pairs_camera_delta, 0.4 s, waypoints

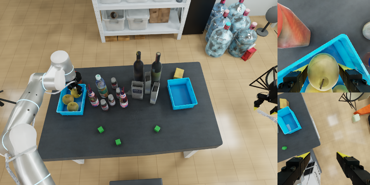R 602 85 872, 0 50 87, 95 26 -15, 69. L -466 -5 1335, 0 50 87, 87 43 -24, 71. Camera 1204, 0 -50 -87

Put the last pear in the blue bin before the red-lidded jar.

R: position x=-56 y=+16 z=+35 rotation rx=+0.0 ry=+0.0 rz=+0.1 grip=-8 | L: position x=+0 y=-12 z=-22 rotation rx=+0.2 ry=+0.0 rz=+0.0 grip=+14
